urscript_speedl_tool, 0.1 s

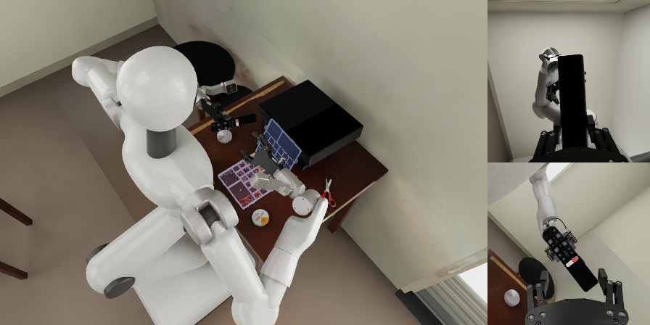R 21 926 611, -67 -10 74, 49 -81 33, 70. L -59 941 715, 64 -17 -75, -8 -99 15, 37. Camera 1284, 0 86 51, 100 0 0

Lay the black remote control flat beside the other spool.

speedl(in_tool([-0.057, -0.006, 0.112, 0.61, 0.02, -1.20]), a=5) # right
rq_move(0) # right
speedl(in_tool([0.000, 0.000, 0.000, 0.00, 0.00, 0.00]), a=5) # left
rq_move(176) # left
